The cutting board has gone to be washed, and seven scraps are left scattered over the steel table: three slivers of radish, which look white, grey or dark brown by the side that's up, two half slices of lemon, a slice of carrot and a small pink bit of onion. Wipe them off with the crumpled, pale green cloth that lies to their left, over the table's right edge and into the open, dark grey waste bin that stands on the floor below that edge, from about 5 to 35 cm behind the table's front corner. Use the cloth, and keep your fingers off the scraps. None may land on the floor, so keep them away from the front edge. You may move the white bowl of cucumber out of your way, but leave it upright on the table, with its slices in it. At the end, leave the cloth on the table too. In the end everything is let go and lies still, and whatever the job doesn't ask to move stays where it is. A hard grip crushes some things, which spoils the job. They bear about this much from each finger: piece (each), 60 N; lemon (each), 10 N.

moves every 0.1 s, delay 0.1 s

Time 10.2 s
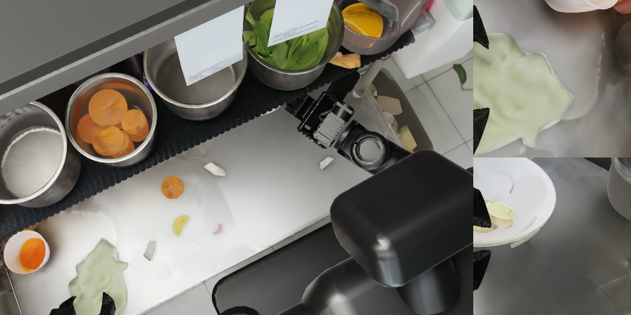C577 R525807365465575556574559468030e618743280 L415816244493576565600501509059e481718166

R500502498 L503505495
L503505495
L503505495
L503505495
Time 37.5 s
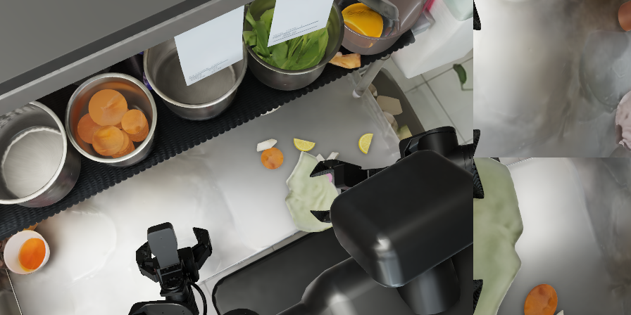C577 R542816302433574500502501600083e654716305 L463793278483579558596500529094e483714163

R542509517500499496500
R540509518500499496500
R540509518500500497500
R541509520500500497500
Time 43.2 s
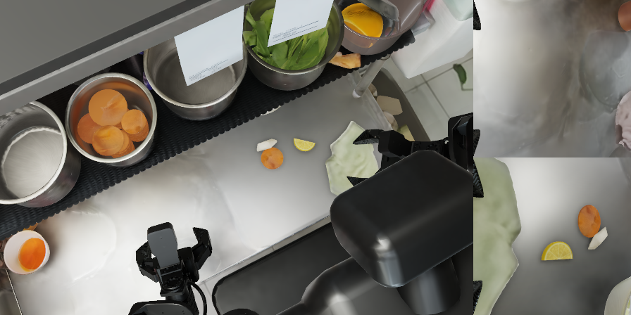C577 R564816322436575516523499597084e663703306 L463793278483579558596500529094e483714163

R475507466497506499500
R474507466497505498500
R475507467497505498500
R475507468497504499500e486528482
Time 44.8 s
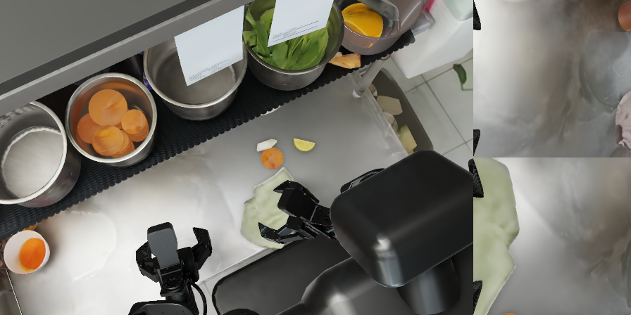C577 R513816295440574528543500591084e630738289 L463793278483579558596500529094e483714163

R472509500498499498500
R477509505498499497500
R484509516499500497500
R488509525
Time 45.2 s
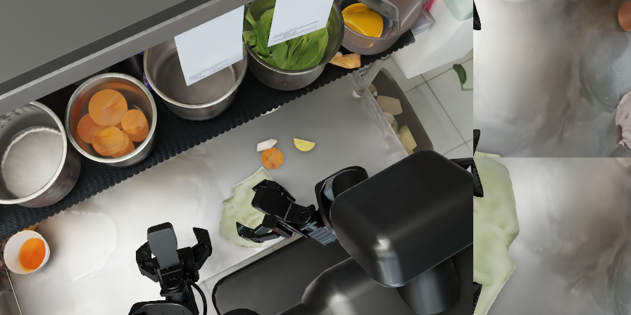C577 R500816296439575527542502591085e619741289 L463793278483579558596500529094e483714163

R490509530
R493510534
R494510535
R495510535
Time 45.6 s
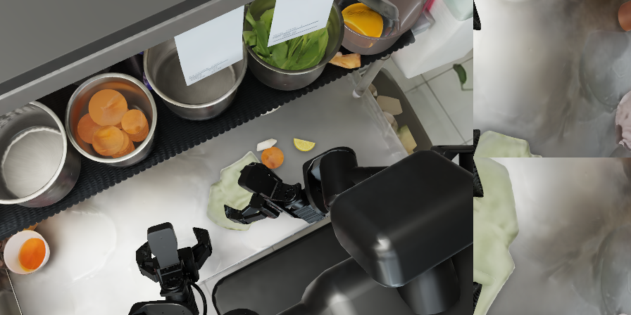C577 R493816307439575526542503591085e613741294 L463793278483579558596500529094e483714163

R497510532500500497500
R498510530
R515510518500501497500
R532510507500501497500
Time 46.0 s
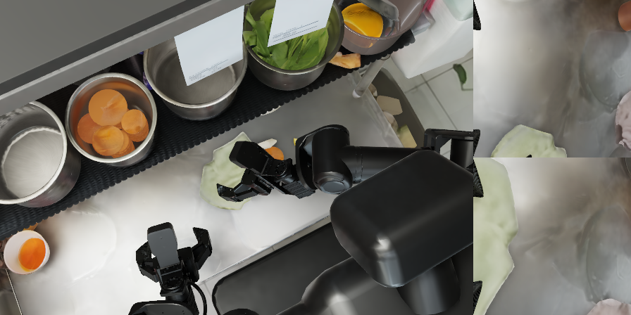C577 R490815319439574526542502591084e610739300 L463793278483579558596500529094e483714163

R543511503500501497500
R546511505499502497500
R542511506499502497500
R543511506499502497500
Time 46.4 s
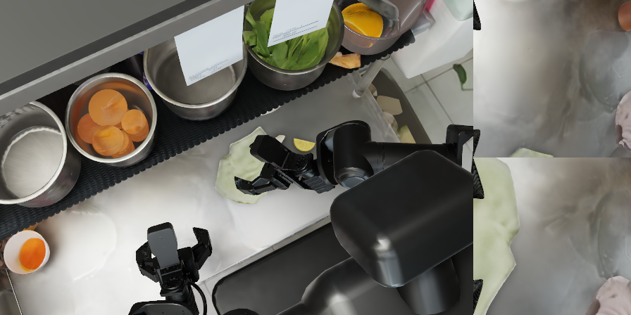C577 R502815323439574528544502590082e620737301 L463793278483579558596500529094e483714163

R545510506499502497500
R542510505499502497500
R541510504499502497500
R543510504499501497500
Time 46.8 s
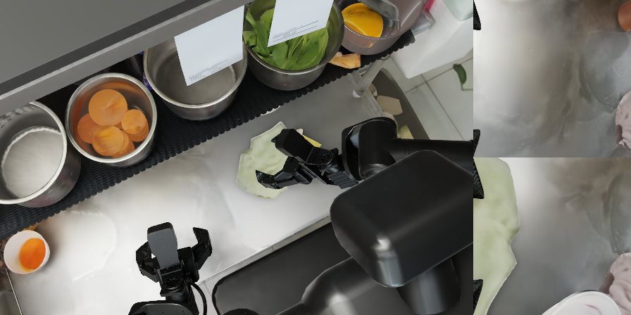C577 R515815327440574530546501589082e631734301 L463793278483579558596500529094e483714163

R543510504499501497500
R544510503499500497500
R546510502498499497500
R543510501499499497500
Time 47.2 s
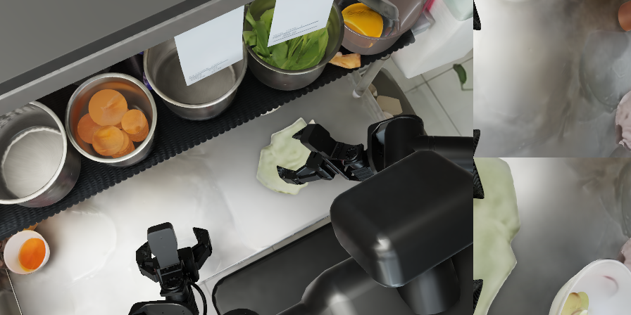C577 R528815329440574530547502589082e642728301 L463793278483579558596500529094e483714163

R544510500499498496500
R546510497499496496500
R544509498499496497500
R544509498499495497500
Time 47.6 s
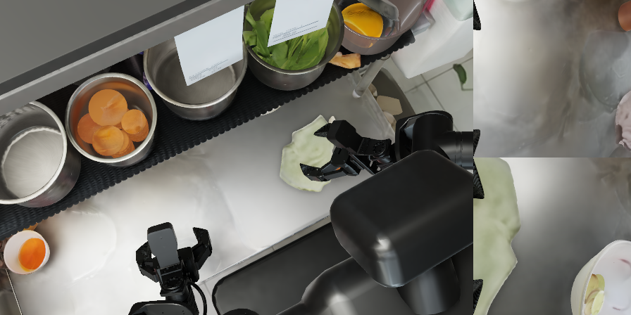C577 R542815330439574528543502590082e652720302 L463793278483579558596500529094e483714163

R546509498499494497500
R544509499499494496500
R544509501499494496500
R545509503500494497500
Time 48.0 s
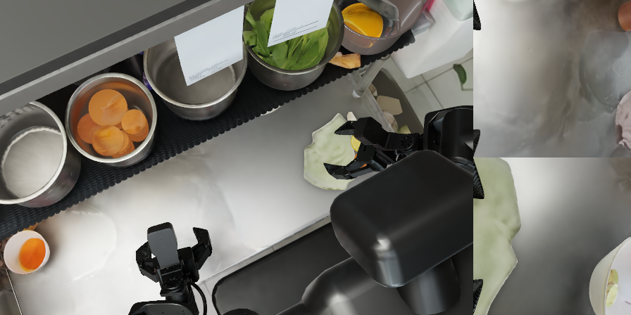C577 R555815331437574522535502594082e660710304 L463793278483579558596500529094e483714163

R543509503500494497500
R543509504499494497500
R545508506499494497500
R543509507500494496500
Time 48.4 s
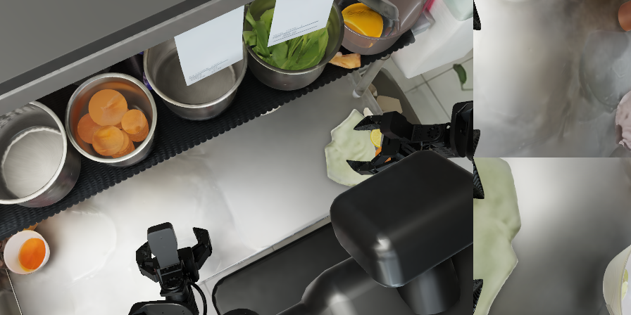C577 R568815333435574516526502597082e664702305 L463793278483579558596500529094e483714163

R540509506500495496500
R537508505499495497500
R534508504499496497500
R529508503500497497500
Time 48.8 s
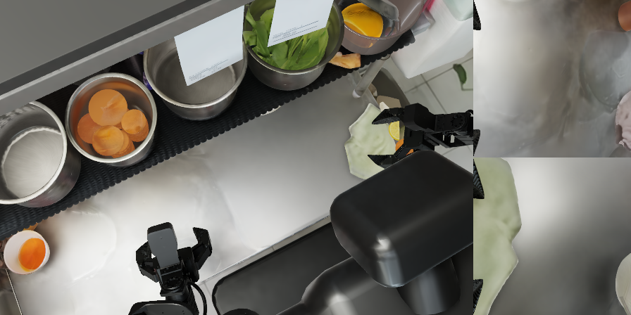C577 R580816336434574511518501598082e667697306 L463793278483579558596500529094e483714163

R522508500500498497500
R520508498499498497500
R519507498499498497500
R518507498499499497500
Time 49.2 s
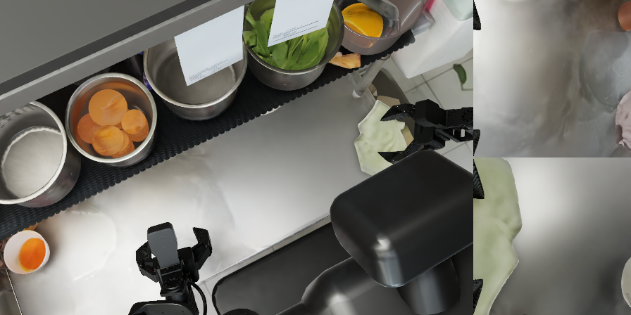C577 R585816338434575509514501599082e667695306 L463793278483579558596500529094e483714163

R517507498
R516507498499499498500
R516507498499498498500
R515507497499498498500
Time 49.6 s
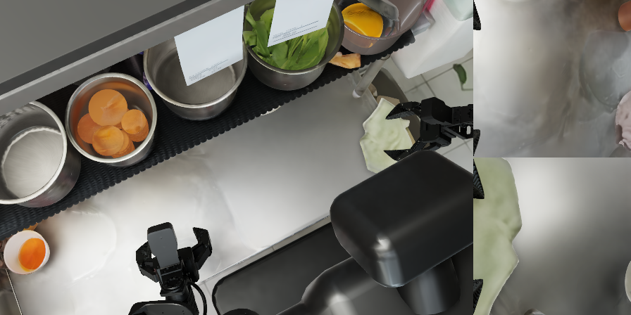C577 R588816339434575508513501599082e667694307 L463793278483579558596500529094e483714163

R513507497
R511507496
R509507495
R509507495
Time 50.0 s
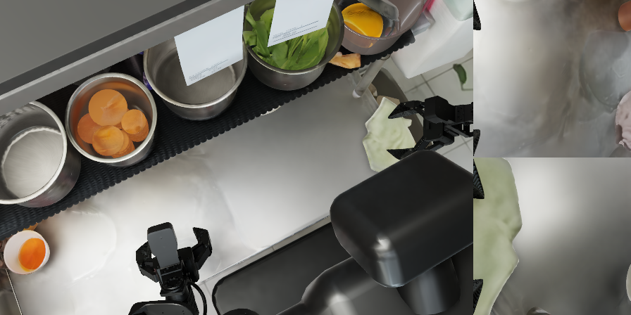C577 R590816339434575507511501599082e667694307 L463793278483579558596500529094e483714163

R508507495
R508507495
R508507495
R508507495
R497507490
R485507484
R474506478499498498500
R468506473498496499500
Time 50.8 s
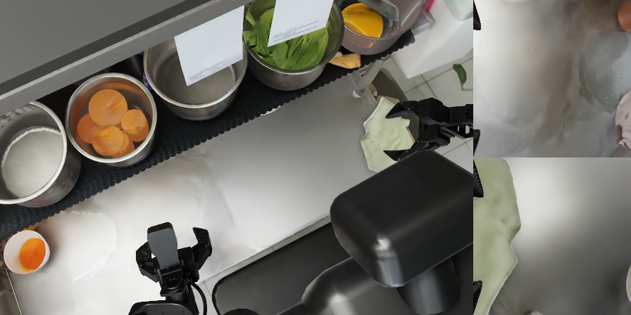C577 R586816338435576508511499599085e667695307 L463793278483579558596500529094e483714163

R480506479498497499500
R481506479498498499500
R476506476498497499500
R481506478498497499500
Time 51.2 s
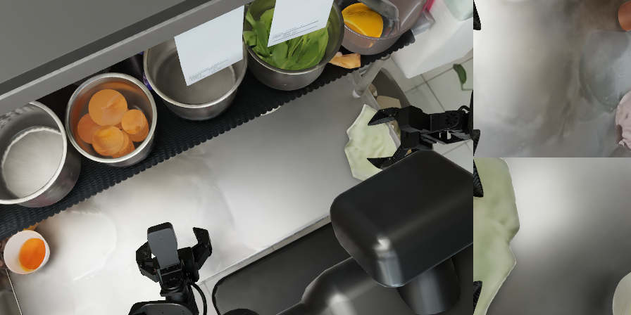C577 R575816333435576505508499600085e665698307 L463793278483579558596500529094e483714163

R486506482
R487506483498498499500
R492500484
R500493488
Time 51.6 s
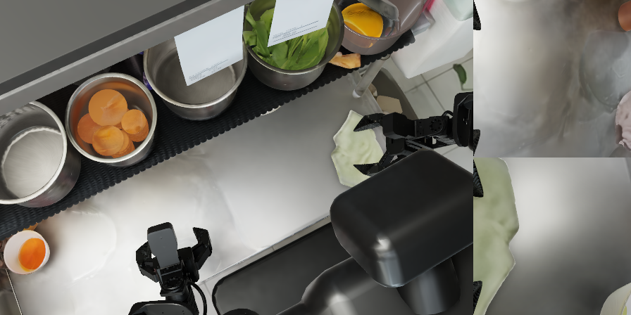C577 R568816330435576503505500600085e664701307 L463793278483579558596500529094e483714163

R503479493
R501466497
R514472500500506497514
R529484502499512495513
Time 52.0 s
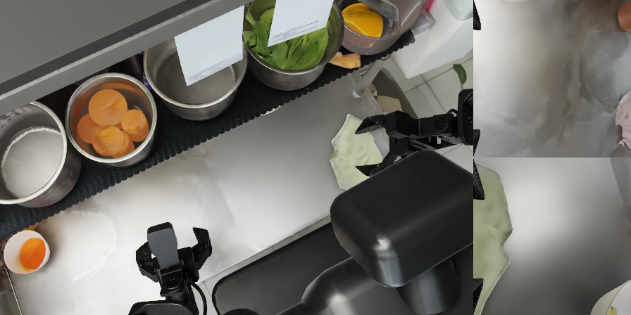C577 R569807328436577503507502600082e666694308 L463793278483579558596500529094e483714163

R525495497498508496511
R526495497499508496505
R530492499498512495500
R525495496498507495500
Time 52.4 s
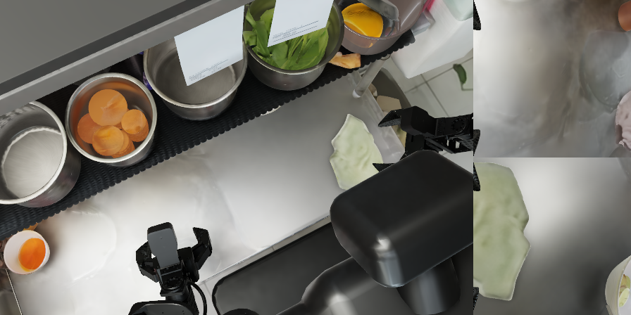C577 R579803329442580512523502597094e669683309 L463793278483579558596500529094e483714163

R524494497498508496500
R530492498498512495500
R526495497498508495500
R526494497498508496500
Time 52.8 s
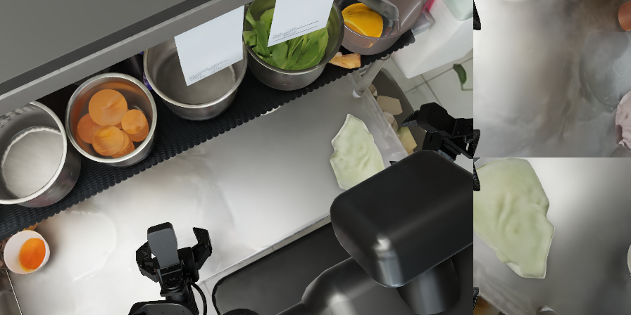C577 R590801329449584518537502593094e670673310 L463793278483579558596500529094e483714163

R531492500498512495500
R525496497498508495500
R521495497498508496500
R523493498498510497500
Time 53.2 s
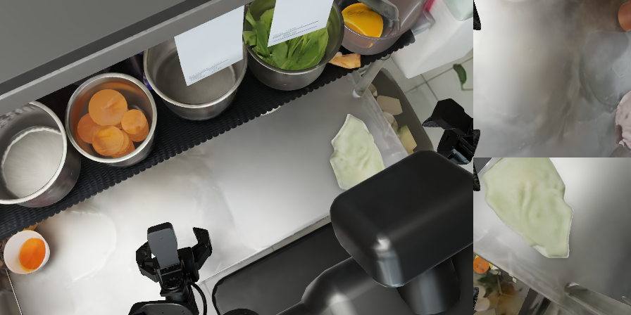C577 R600798329457587522549502587094e670665311 L463793278483579558596500529094e483714163

R524494498499508496500
R515497497499505497500
R511497497499504498500
R512497498499505498500
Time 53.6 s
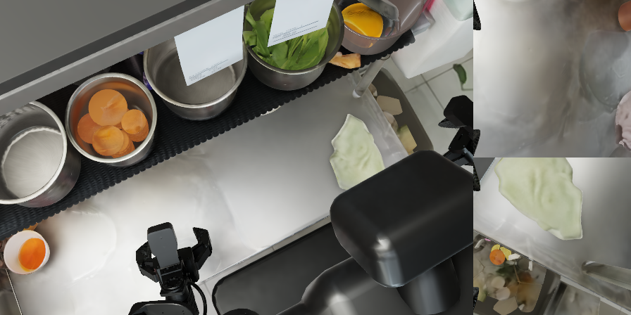C577 R607796329463589525558501582094e669660311 L463793278483579558596500529094e483714163

R512498498499504498500
R509498498499503499500e495493505
R508498498499503499500e495493505
R509499496498503498500
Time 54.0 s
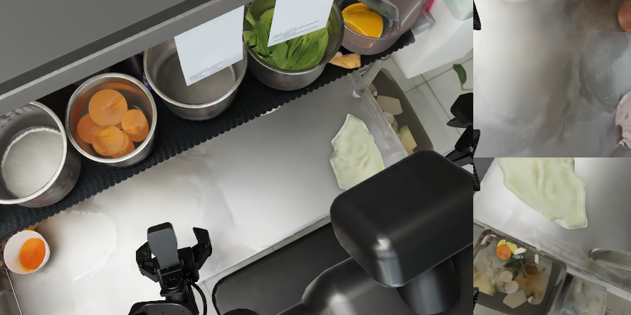C577 R611795330466590527562500578094e668657312 L463793278483579558596500529094e483714163

R507498497499503499500
R506498499500503499500
R506500497
R502500497
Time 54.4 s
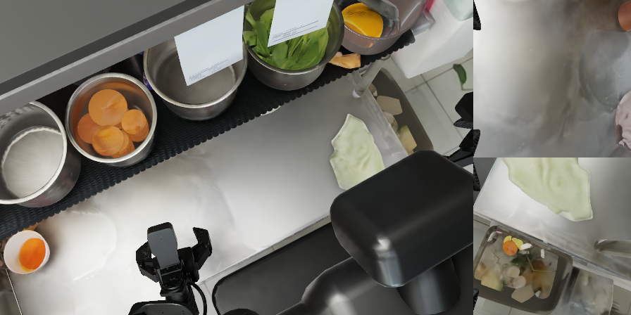C577 R614794330469591528566500576094e667655312 L463793278483579558596500529094e483714163

R501500497
R500500497
R500500497
R500500498
hold
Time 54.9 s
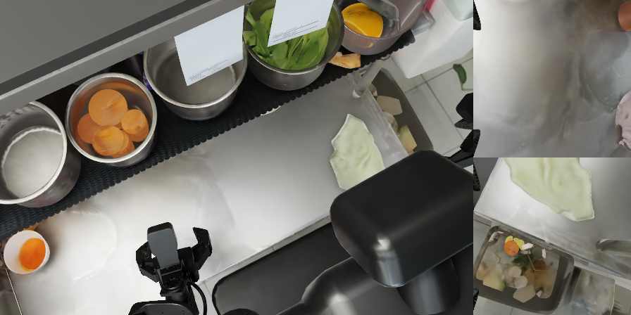C577 R615794329469591527566500575094e667655312 L463793278483579558596500529094e483714163

hold
hold
hold
hold
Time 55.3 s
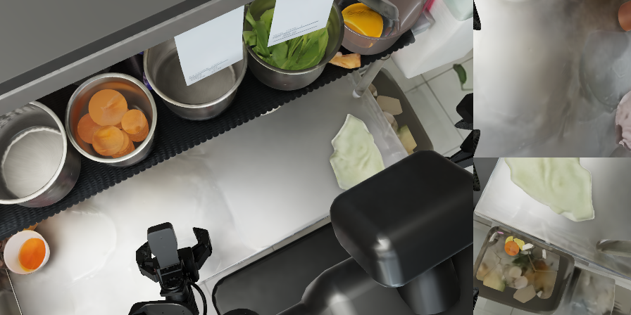C577 R615794329469591527566500575094e667655312 L463793278483579558596500529094e483714163

hold
hold
hold
hold
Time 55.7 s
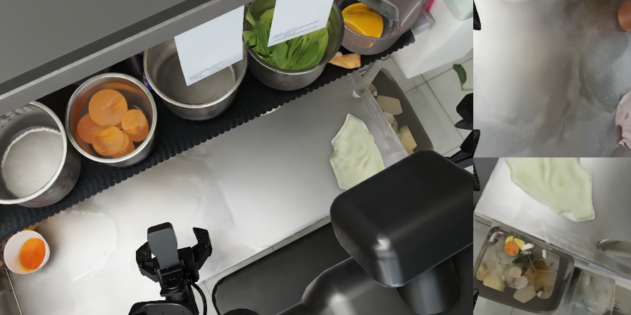C577 R615794329469591527566500575094e667655312 L463793278483579558596500529094e483714163

hold
hold
hold
hold
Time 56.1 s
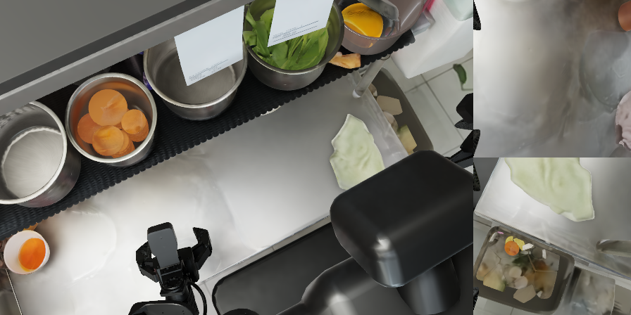C577 R615794329469591527566500575094e667655312 L463793278483579558596500529094e483714163

done
